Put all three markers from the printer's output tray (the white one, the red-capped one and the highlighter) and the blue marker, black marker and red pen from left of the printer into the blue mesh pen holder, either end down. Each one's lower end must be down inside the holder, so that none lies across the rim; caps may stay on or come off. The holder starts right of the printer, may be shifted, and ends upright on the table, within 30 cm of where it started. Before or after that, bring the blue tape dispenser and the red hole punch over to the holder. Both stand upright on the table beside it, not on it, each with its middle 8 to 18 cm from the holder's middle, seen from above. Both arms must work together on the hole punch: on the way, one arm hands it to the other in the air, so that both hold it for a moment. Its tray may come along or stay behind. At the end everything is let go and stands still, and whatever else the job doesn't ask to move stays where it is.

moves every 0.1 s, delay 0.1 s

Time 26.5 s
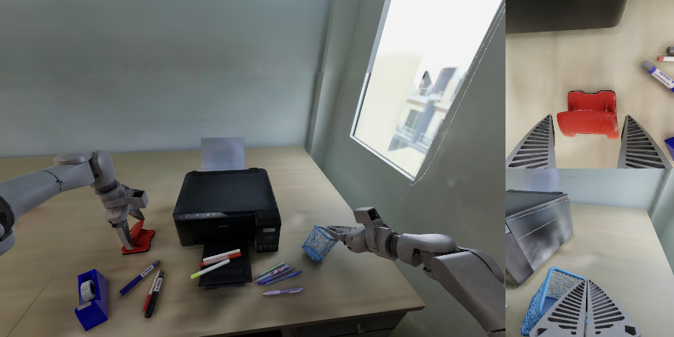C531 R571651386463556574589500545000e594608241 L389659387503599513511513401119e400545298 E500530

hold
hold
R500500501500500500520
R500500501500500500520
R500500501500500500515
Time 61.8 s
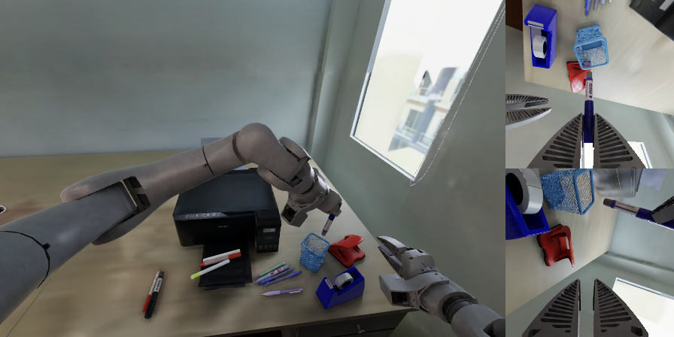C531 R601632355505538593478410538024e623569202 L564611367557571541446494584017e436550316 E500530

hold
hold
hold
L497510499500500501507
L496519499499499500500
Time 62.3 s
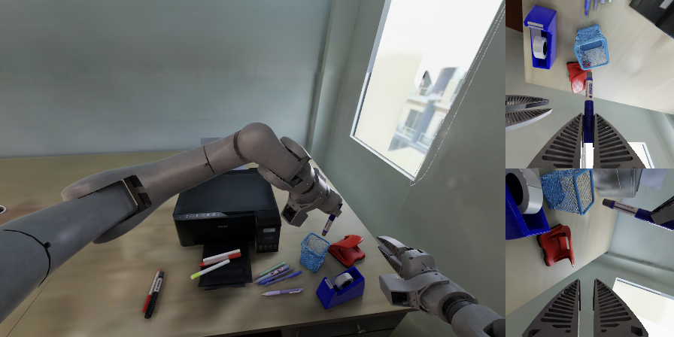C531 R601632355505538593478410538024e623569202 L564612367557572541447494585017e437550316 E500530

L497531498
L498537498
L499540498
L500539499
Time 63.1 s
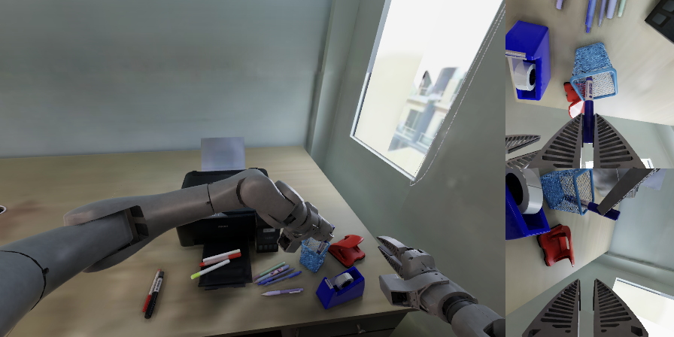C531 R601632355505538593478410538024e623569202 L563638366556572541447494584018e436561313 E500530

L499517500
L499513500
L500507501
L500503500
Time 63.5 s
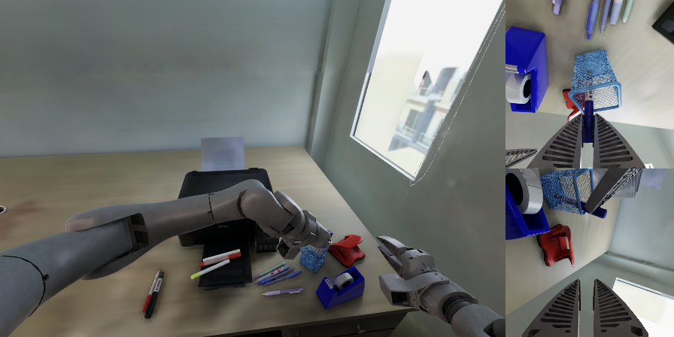C531 R601632355505538593478410538024e623569202 L563643366556572540447494584018e436563312 E500530

hold
hold
L500501500500500500514
L500501500500500500509
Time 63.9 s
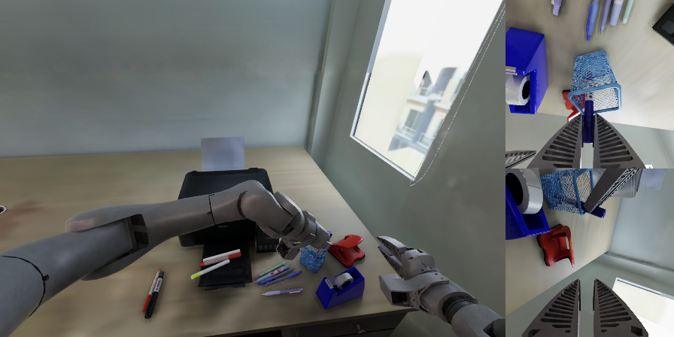C531 R601632355505538593478410538024e623569202 L563643366556572540446495584020e436563312 E500530

hold
hold
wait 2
L496491497
L491482493
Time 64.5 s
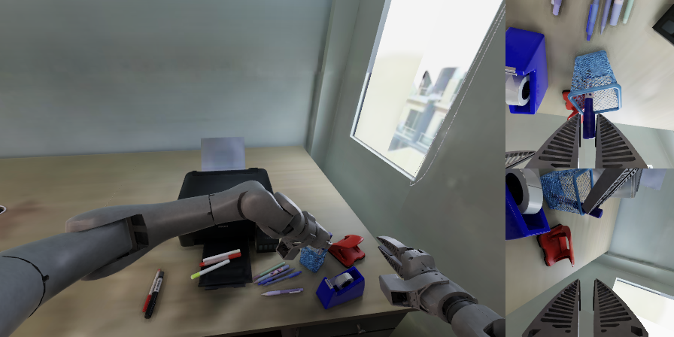C531 R601632355505538593478410538024e623569202 L562643366556572540446495584027e435563312 E500530

L480467488497493495500
L471458485494487491500
L466472481488479484500
L466484482484471477500
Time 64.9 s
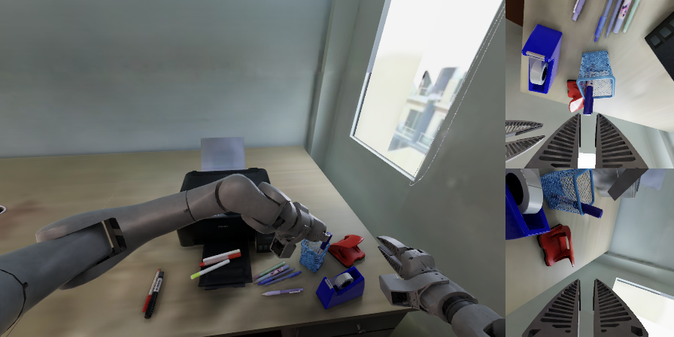C531 R601632355505538593478410538024e623569202 L555629362558568544436506576027e425566306 E500530

L465499481482469473500
L467505480481470472500
L464509481481472471500
L462511482482473469500
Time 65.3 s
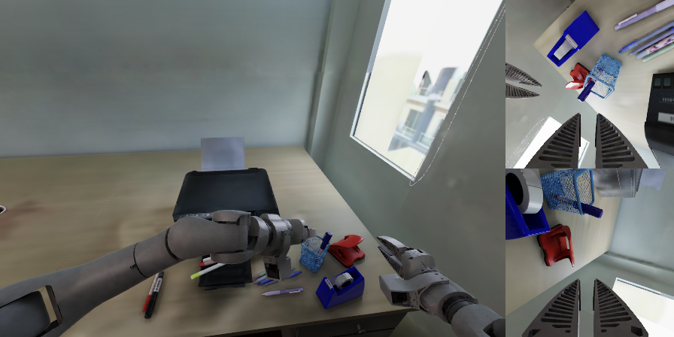C531 R601632355505538593478410538024e623569202 L543623357562555556422549539027e409581284 E500530

L458513484483474467500
L455515484483475466500
L450518484483477465500
L446518485485479464500
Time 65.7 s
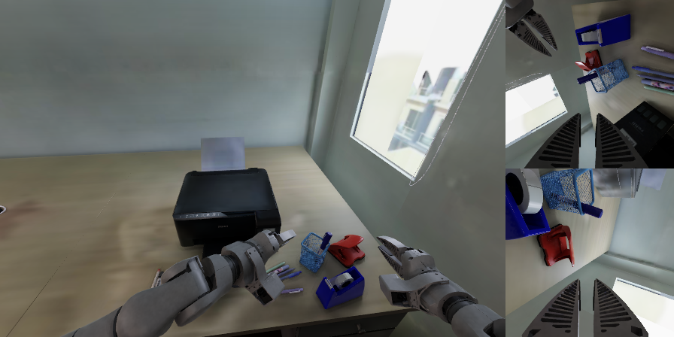C531 R601632355505538593478410538024e623569202 L527624353563536568450587500027e398586257 E500530

L439520485485480463500
L434523485485481463500
L432524483485482465500
L434523480484484466500
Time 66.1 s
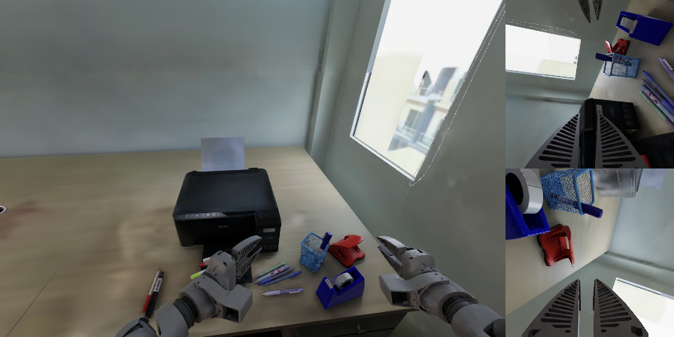C531 R601632355505538593478410538024e623569202 L498628349555514582514596474027e390578235 E500530

L435521477482484468500
L436520476480483471500
L439519471476481473500
L440519469473480475500
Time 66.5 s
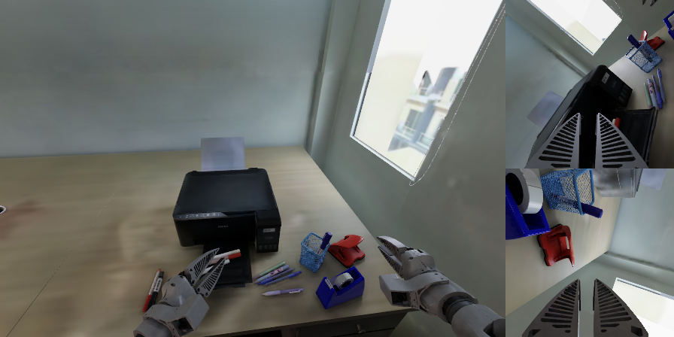C531 R601632355505538593478410538024e623569202 L473633344540515591556574463027e386568225 E500530

L447520464470478477500
L450521461468476479500e501462451
L453524460467474481500e508472445
L452523462468472482500
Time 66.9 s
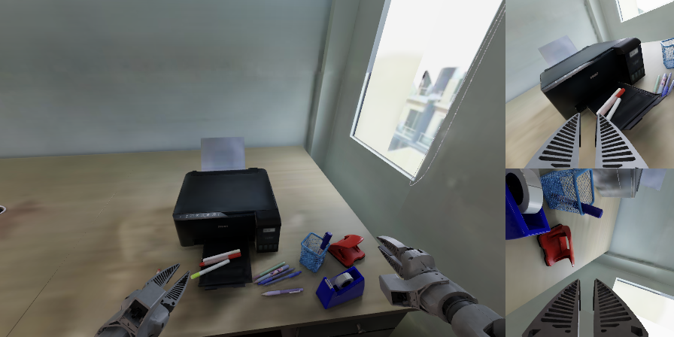C531 R601632355505538593478410538024e623569202 L449639334517542589587536466027e384553212 E500530

L458518469471473484500
L462515474474475487500
L470512486480480490500
L476511493484483492500
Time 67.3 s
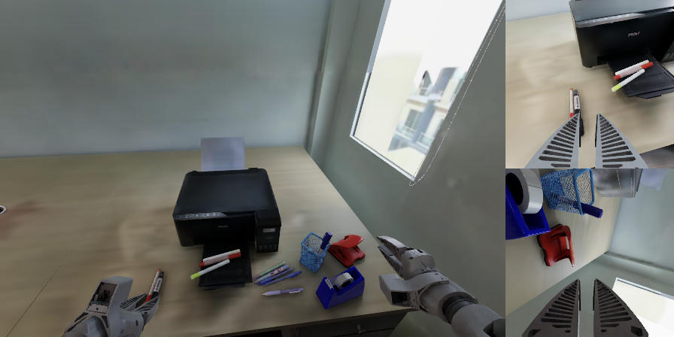C531 R601632355505538593478410538024e623569202 L432648321500574568600506493027e387551200 E500530

L484508502492490496500
L492505507497495499500
L499504503e501509505
L500499504e502506500
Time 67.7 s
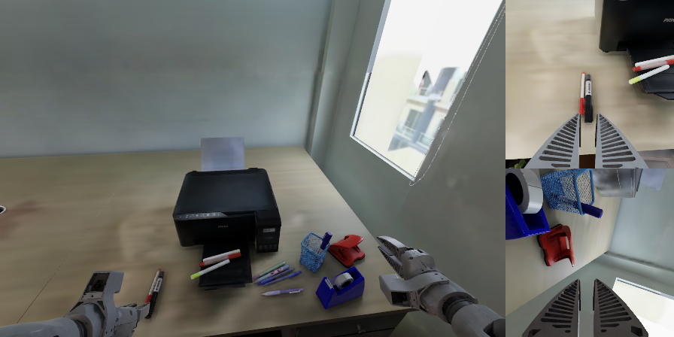C531 R601632355505538593478410538024e623569202 L426652320496582558600501506027e387557203 E500530

L501498503
L501499502
hold
hold
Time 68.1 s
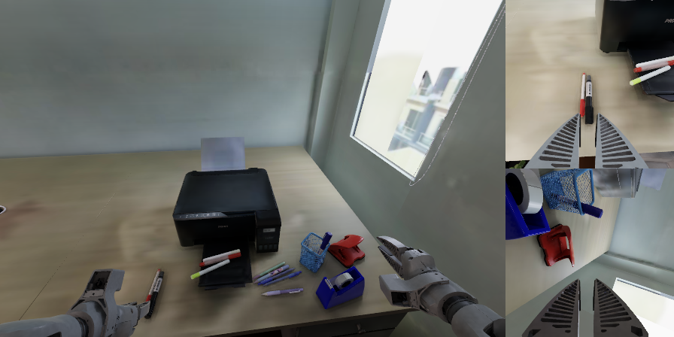C531 R601632355505538593478410538024e623569202 L426652320496582558600501507027e387558204 E500530

L502508500500500499506
L501517500500500499506
L499522502
L499525503501499500500
L499524505
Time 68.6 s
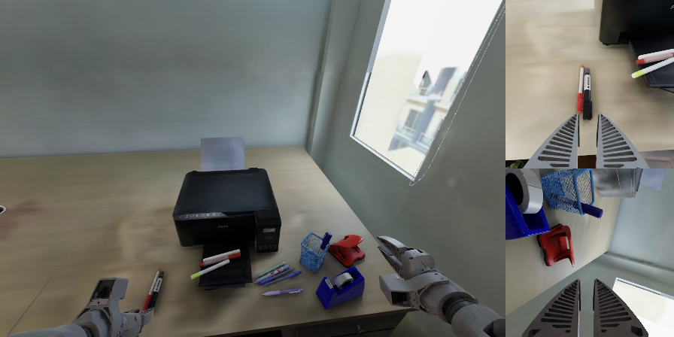C531 R601632355505538593478410538024e623569202 L427661319496582557600500506031e388561204 E500530

L498522508502498500500e505516504
L498511512e504515505
L498502515
L498498515
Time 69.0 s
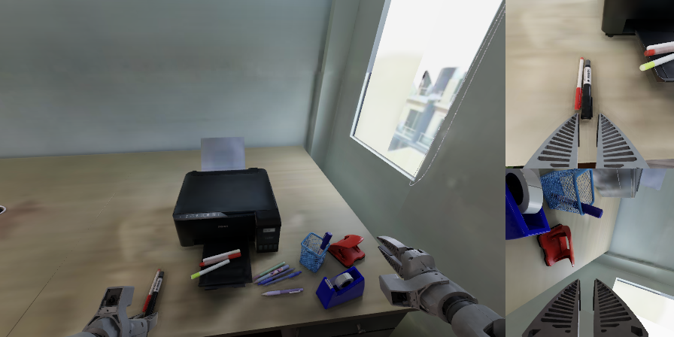C531 R601632355505538593478410538024e623569202 L427668321496582558600500508031e389566206 E500530

L499499512
L499498511
L499499510
L499499507
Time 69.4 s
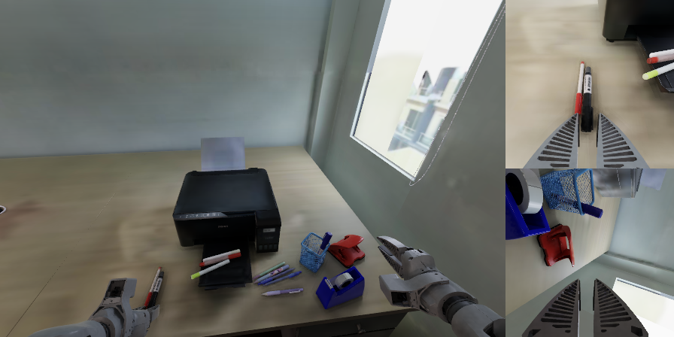C531 R601632355505538593478410538024e623569202 L426668326495581558600500509031e389568210 E500530

L500499503
hold
hold
hold
L500500500500501500469
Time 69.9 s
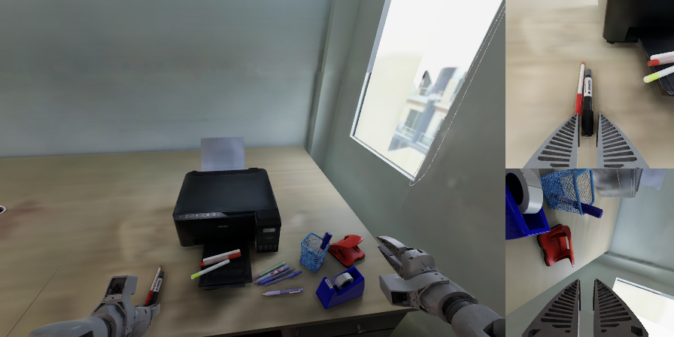C531 R601632355505538593478410538024e623569202 L426668327495581558600500509031e389568211 E500530

L500500500500501500469
L499500500500500501484
L499500500500500501484
L500500500500500500484
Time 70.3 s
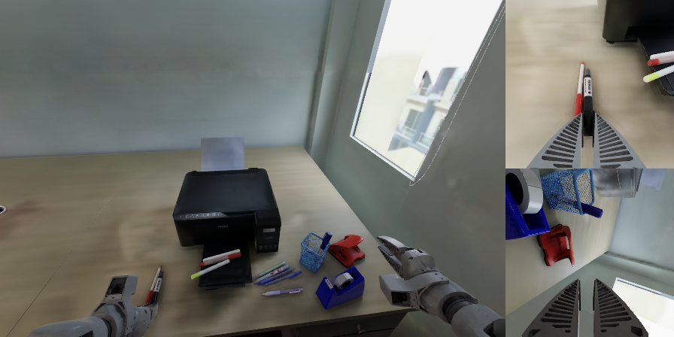C531 R601632355505538593478410538024e623569202 L426668327495581558600500508018e388568211 E500530

L500489501
L501478501
L510465506506507504490
L519456512512515507490
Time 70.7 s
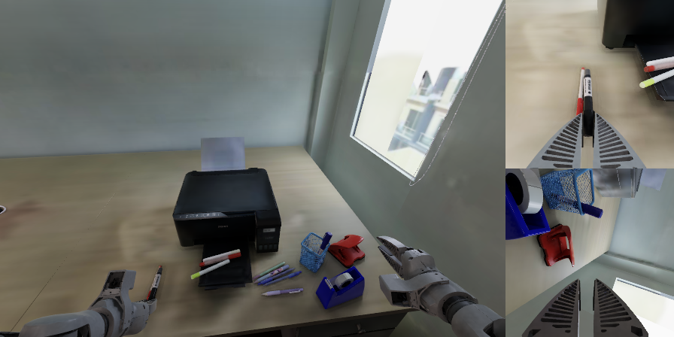C531 R601632355505538593478410538024e623569202 L427659329495579561600502505018e388565210 E500530

L528465516516520509490
L524484510512515507490e499491494
L529487512515517508490e498492500
L520488512512512506490
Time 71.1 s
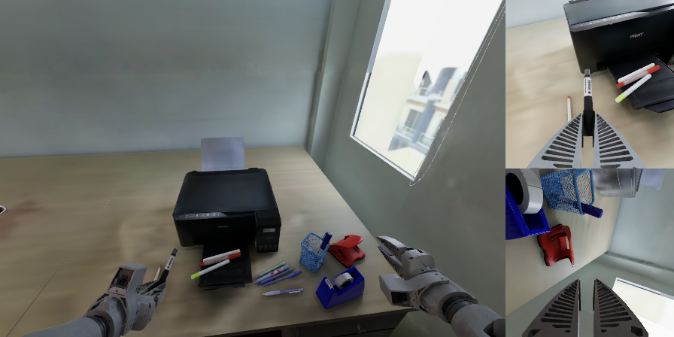C531 R601632355505538593478410538024e623569202 L435649334502566575598515484018e386560208 E500530

L531489513516517508490
L541483524525525515490
L552482525528529518490
L553479528529528519490
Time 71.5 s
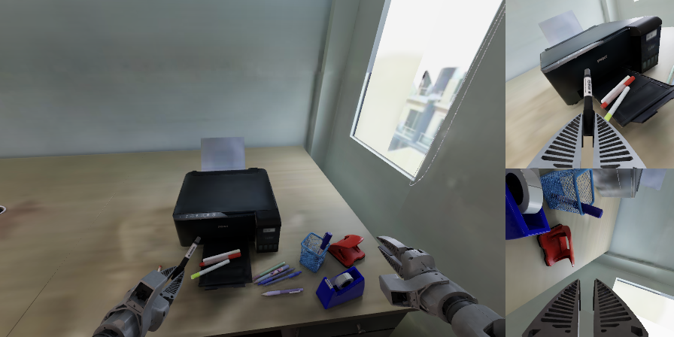C531 R601632355505538593478410538024e623569202 L449645341516545588585539464018e385560215 E500530

L554473530529527522490
L556469531529526525490
L559467527527524527490e506521529
L559468523525523530490e506518526
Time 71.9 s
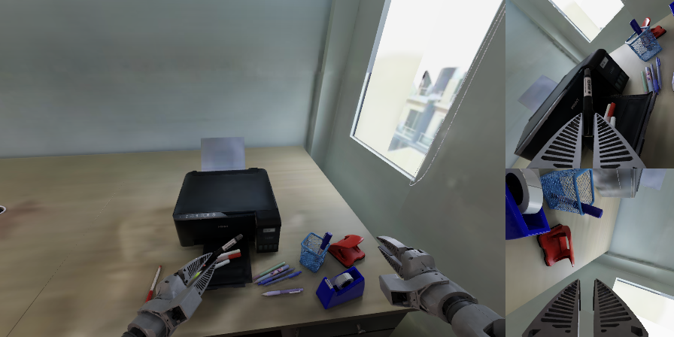C531 R601632355505538593478410538024e623569202 L474638348542522588548577458018e385567231 E500530

L559470518521521532490
L560469516519520533490
L558467516519521533490
L556466517519521533490
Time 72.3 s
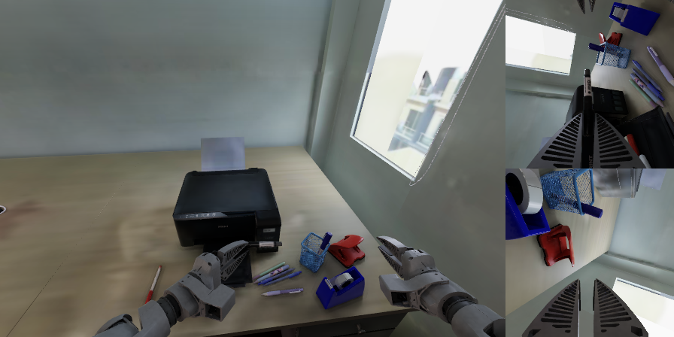C531 R601632355505538593478410538024e623569202 L499631352559524577493597476018e387572243 E500530

L556465518518522534490
L558464518517523533490
L557463521518525532490
L556462522518527532490
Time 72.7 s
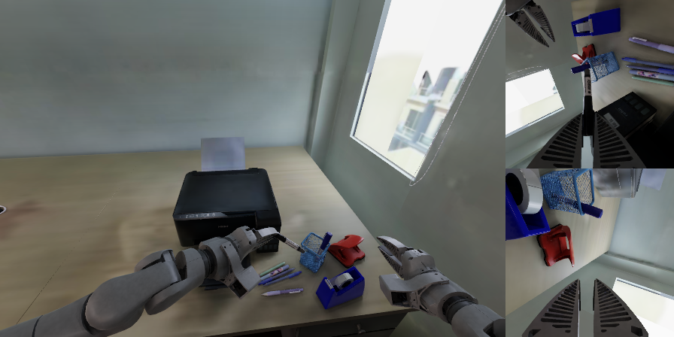C531 R601632355505538593478410538024e623569202 L520623357566541563443582506018e391574262 E500530

L553463525518528531490
L553462527518529530490
L551466526517530529490
L549467526516531528490
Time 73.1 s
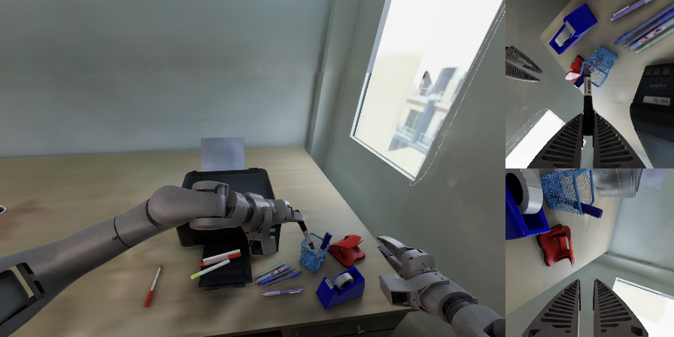C531 R601632355505538593478410538024e623569202 L539615365565560548424546546018e406568292 E500530

L539475522513525521490
L531481516510520515490
L519495508506513510490
L511500504504507506490
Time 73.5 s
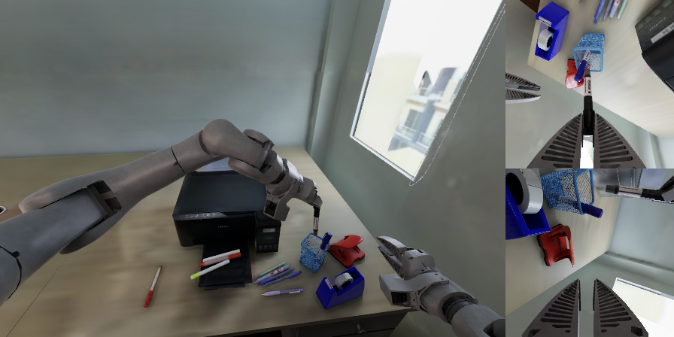C531 R601632355505538593478410538024e623569202 L552609374560570538434516574018e425551313 E500530

L505502500501504503490
L502501498
hold
L501501498
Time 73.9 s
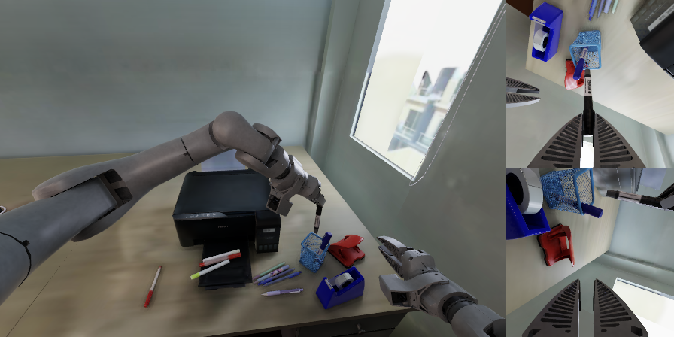C531 R601632355505538593478410538024e623569202 L554609375559572536437513577018e428547315 E500530

L501501498
L500501498
L500501498
hold
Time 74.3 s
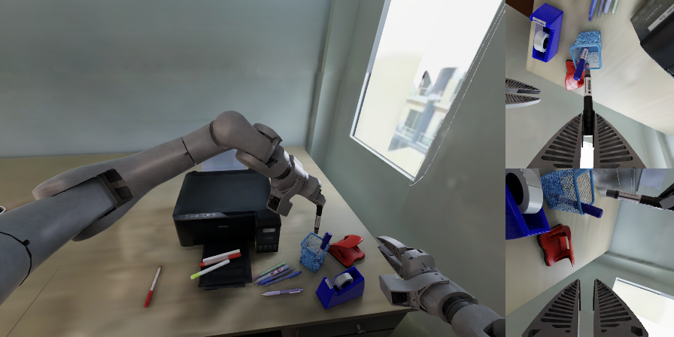C531 R601632355505538593478410538024e623569202 L554609374559572536438513577018e429547315 E500530

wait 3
L500510500501497500507
L500519500502494500500
L501531499501495500500
L501537499
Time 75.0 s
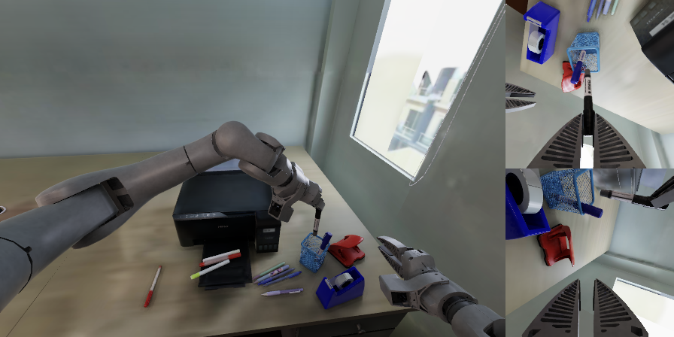C531 R601632355505538593478410538024e623569202 L554614374557572540434510575018e429551314 E500530

L501540498
L500540499
L500536500
L500532500
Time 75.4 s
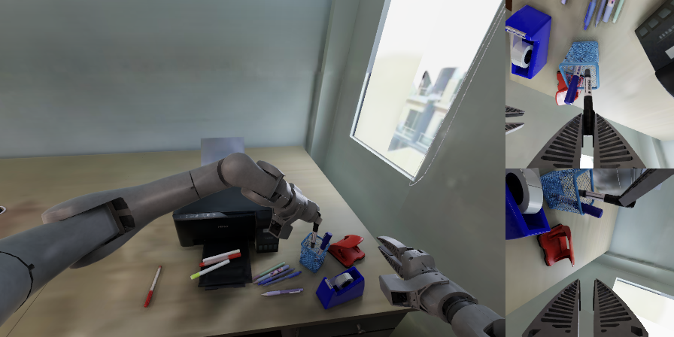C531 R601632355505538593478410538024e623569202 L554630374556572541434510574018e430558312 E500530

L500526500
L500523500
L500517500
L500513500
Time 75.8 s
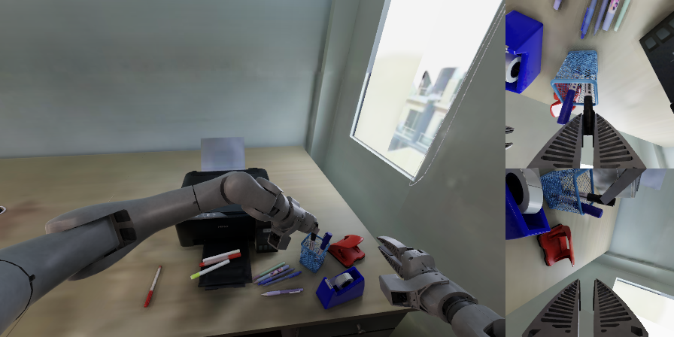C531 R601632355505538593478410538024e623569202 L554640374556572541434510574018e430562311 E500530

L501506500
L501502500
hold
hold
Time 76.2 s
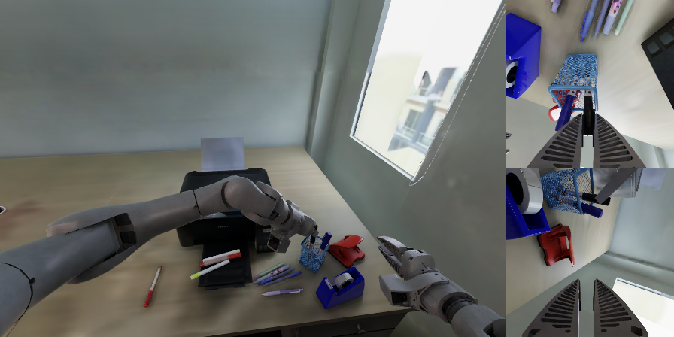C531 R601632355505538593478410538024e623569202 L554642374556572541434510574018e430563311 E500530

hold
hold
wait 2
L500500500500500500514
L500500500500500500509
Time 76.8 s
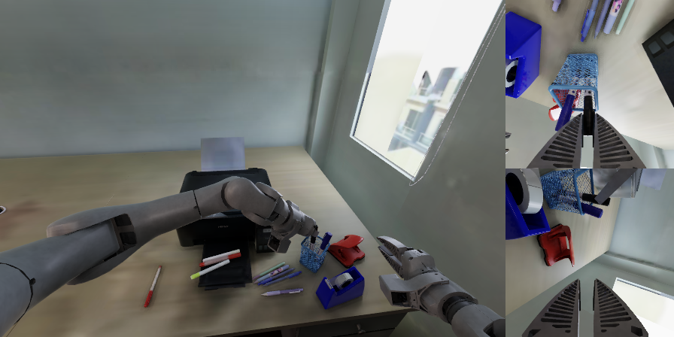C531 R601632355505538593478410538024e623569202 L554642374557572541433511574022e430563310 E500530

hold
hold
hold
hold
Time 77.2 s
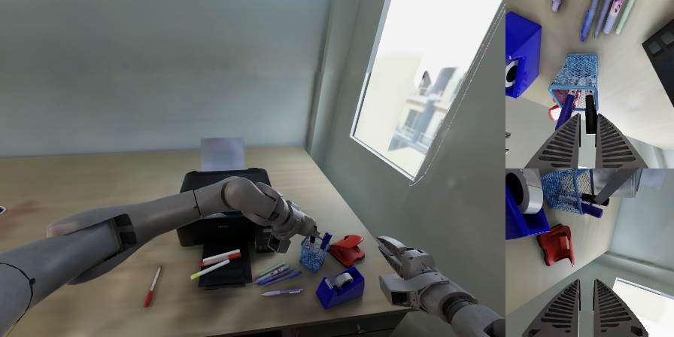C531 R601632355505538593478410538024e623569202 L554642374557572541433511574027e430563310 E500530

L495491497
L490482493
L477471485495493496500
L466465478490486492500
L459483472483477486500
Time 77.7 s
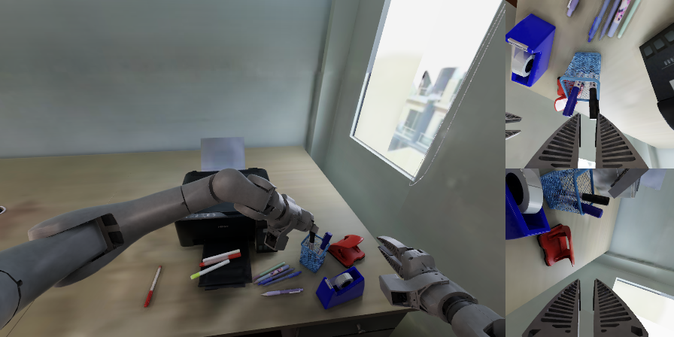C531 R601632355505538593478410538024e623569202 L549632370557571541429518568027e423564307 E500530

L459499471478470482500
L458514470476467480500
L460517471476467478500
L459520471476468477500
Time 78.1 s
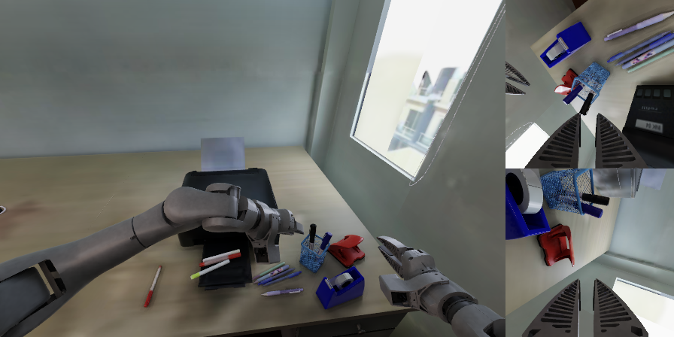C531 R601632355505538593478410538024e623569202 L535628360559567546419553526027e407574289 E500530

L458521473477469476500
L457520475479470473500
L456520477480470472500
L451520480481472470500
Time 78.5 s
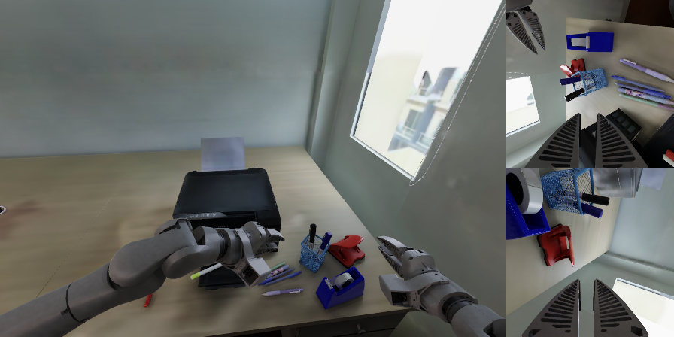C531 R601632355505538593478410538024e623569202 L519631353562557554447581475027e394578263 E500530

L448517484484473468500
L441517488487474467500
L438517490489475466500
L434516489489476467500
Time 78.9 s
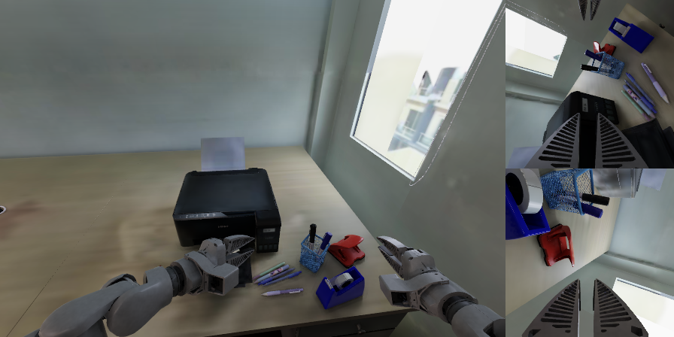C531 R601632355505538593478410538024e623569202 L497631353561536570506587450027e385570240 E500530

L432513490489477469500
L432511487486477473500e503495450
L433511484482477477500e505491447
L435515476475475480500
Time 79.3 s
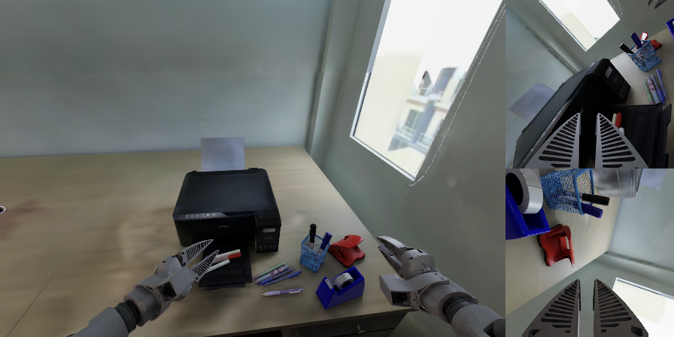C531 R601632355505538593478410538024e623569202 L464633351544527586562561450027e385564219 E500530

L438518471471474483500
L443523465468474485500
L444524464466473486500
L450524466467474488500
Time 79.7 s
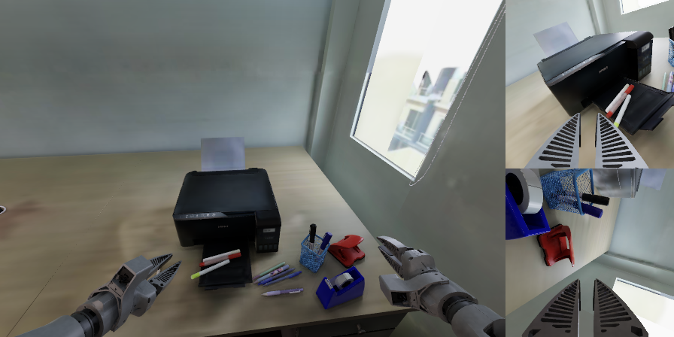C531 R601632355505538593478410538024e623569202 L441639342522552582587527459027e387558204 E500530

L455521473471476491500
L473509487483486496500
L480506496489489498500e504526515
L478513494487487496500e502526523
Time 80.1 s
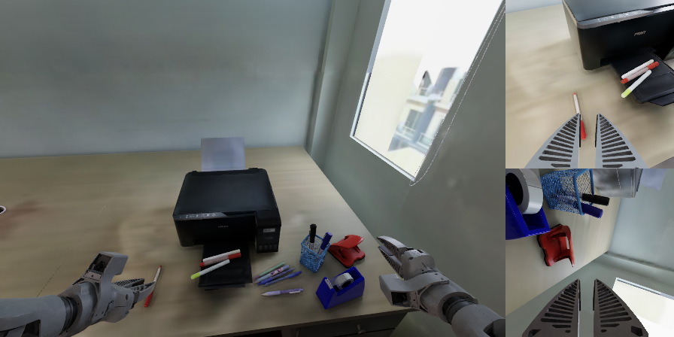C531 R601632355505538593478410538024e623569202 L426648331509577563598505481027e389563203 E500530

L483511500491491498500
L490508505496495500500
L498503504e493491509
L500499504e493488504
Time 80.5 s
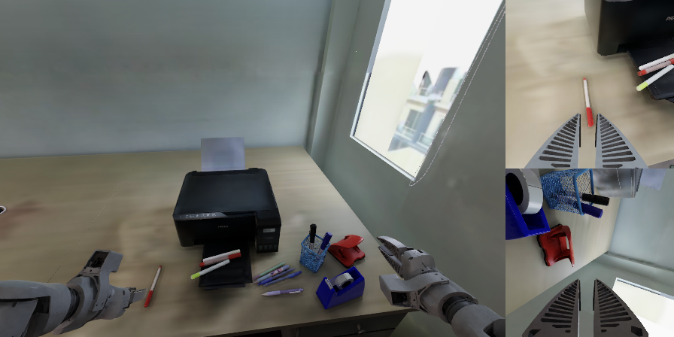C531 R601632355505538593478410538024e623569202 L420653330504584554600500492027e390570209 E500530

L500498502
L500498502
L500498502
L500498502
L500498502
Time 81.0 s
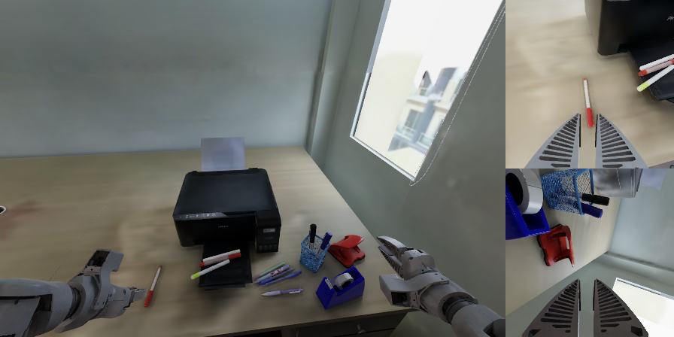C531 R601632355505538593478410538024e623569202 L420653330504584554600501492027e388567211 E500530

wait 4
L501508506
L501517512
L501522515
L500523516e496501517
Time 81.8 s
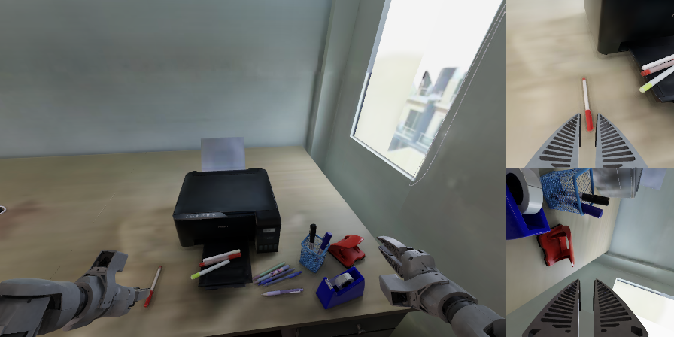C531 R601632355505538593478410538024e623569202 L421658333504584554600500492027e388568213 E500530

L500520512e497500512
L498516507
L499512503
L500509502
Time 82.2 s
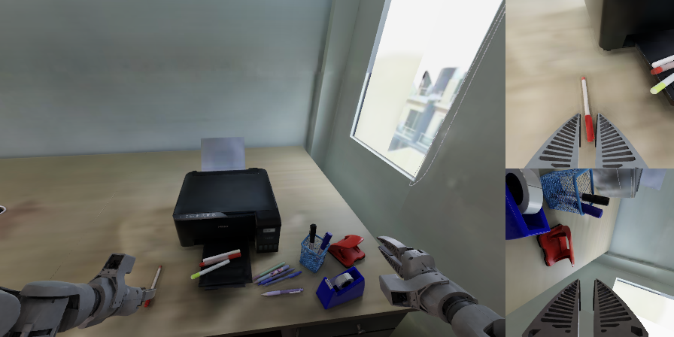C531 R601632355505538593478410538024e623569202 L421665337504584554600500492027e387569218 E500530

L500506501
L500505501
L500504500
L500503500
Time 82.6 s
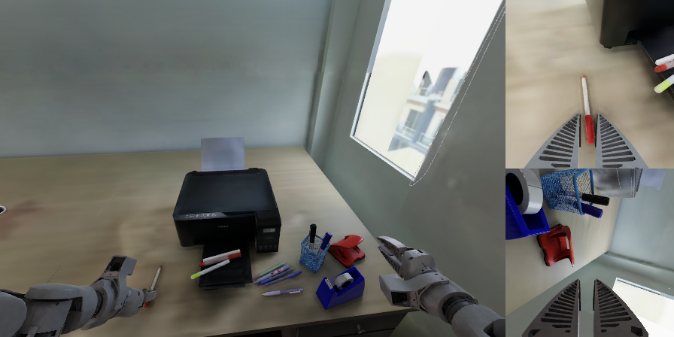C531 R601632355505538593478410538024e623569202 L421668337504584555600500492027e387570219 E500530

L500502499
L501502499
hold
hold
hold
